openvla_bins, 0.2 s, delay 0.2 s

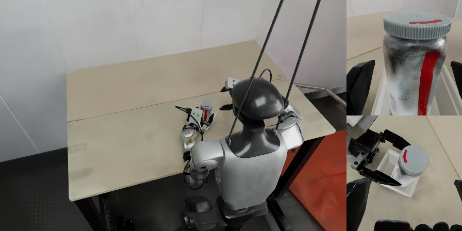R 208 -68 1100, -73 24 64, 14 -87 48, 84. L 145 -17 1192, 51 -62 60, 86 37 -35, 74. Camera 944, 0 -67 -74

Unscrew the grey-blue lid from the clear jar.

128 128 128 128 128 128 251 120 135 114 128 128 128 223
